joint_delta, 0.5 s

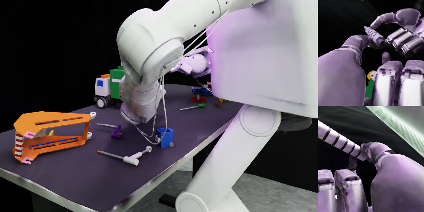R joints 47 -41 17 97 -24 -9 25, 427 19 262, 1 89 46, -87 -22 45, 14, tips -36 -84 196, -33 -104 195, -18 -75 99, 1 -78 91, 19 -87 80. L joints 51 -49 1 85 6 36 20, 398 63 198, 4 -67 74, 43 -66 -62, 34, tips -45 74 198, -43 117 198, -17 75 101, 3 76 93, 21 82 84. Camera -227 922 338, 54 -80 -26, -83 -56 0

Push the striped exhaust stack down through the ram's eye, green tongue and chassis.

R500500500500500500500486t500500500i500501500 L502503502508498490503502t500500500i500500500
